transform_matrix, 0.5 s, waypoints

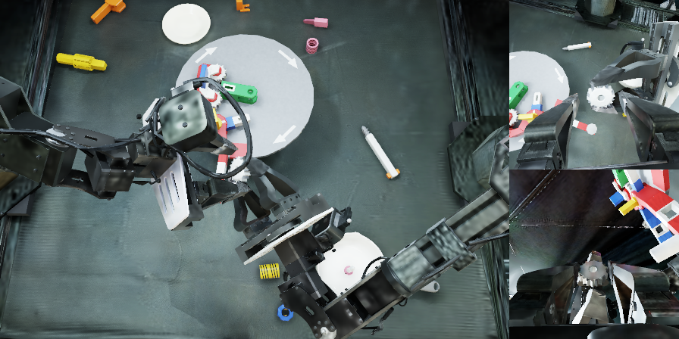R -77 -1 235, 87 49 6, -26 56 -79, 32. L -78 7 238, 18 -77 -62, -95 -29 9, 49. Camera -263 -23 776, 33 1 -95, 2 -100 0
right matrix: 0.417 -0.260 0.871 -0.077 -0.673 0.556 0.488 -0.001 -0.611 -0.789 0.057 0.235; gripper: 0.032
left matrix: 0.247 -0.952 0.180 -0.078 -0.571 -0.293 -0.767 0.007 0.783 0.086 -0.616 0.238; gripper: 0.049

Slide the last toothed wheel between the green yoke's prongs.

right matrix: 0.416 -0.262 0.871 -0.077 -0.672 0.557 0.488 -0.001 -0.613 -0.788 0.055 0.235; gripper: 0.000
left matrix: 0.252 -0.953 0.171 -0.080 -0.571 -0.289 -0.769 0.004 0.782 0.096 -0.616 0.242; gripper: 0.009
